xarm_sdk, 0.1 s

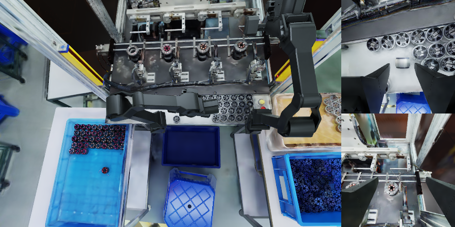R 349 -219 416, 76 2 -64, 2 -100 -1, 86. L 86 76 187, 36 7 -93, -12 -99 -12, 44. Camera -187 64 1022, 28 11 -95, 3 -99 -11
right.set_servo_cartesian([349.3, -219.1, 416.2, -179.5, -49.9, 0.6])
right.set_gripper_position(848)
left.set_servo_cartesian([85.6, 76.3, 186.8, -172.9, -20.5, -9.2])
left.set_gripper_position(439)

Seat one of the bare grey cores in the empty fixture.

right.set_servo_cartesian([349.3, -219.2, 416.5, -179.6, -50.0, 0.7])
left.set_servo_cartesian([86.1, 75.7, 183.4, -173.0, -20.4, -9.2])
left.set_gripper_position(436)
